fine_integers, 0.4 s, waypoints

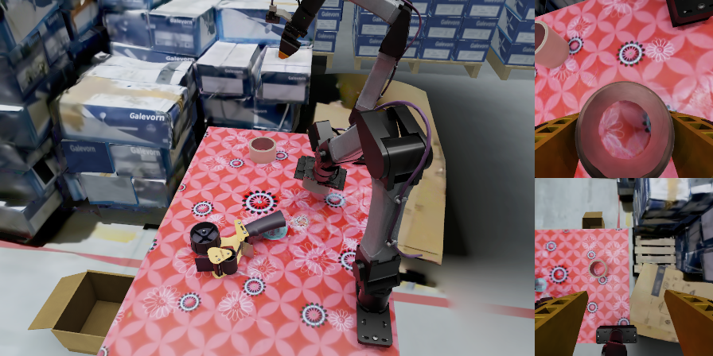R 279 -352 323, 50 -1 -87, 0 -100 1, 93. L 138 -55 62, 9 -60 -79, -98 6 -16, 85. Camera 156 837 788, 11 -76 -64, -99 -14 0
27857,-35246,32344,30274,33,8047,9300,13779,-5524,6165,17858,-20063,7637,8510

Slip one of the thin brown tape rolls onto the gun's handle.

28036,-34968,31960,30350,154,7819,9300,14869,-1494,7418,17062,-24466,5488,7430
